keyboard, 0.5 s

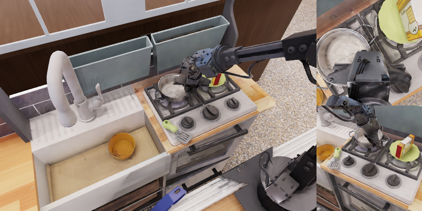R 94 445 414, 4 92 39, 100 0 -9, 8. Camera 491, 0 79 61, 100 0 0

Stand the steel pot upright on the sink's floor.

> d3 r25 s6 k1 l1 x8
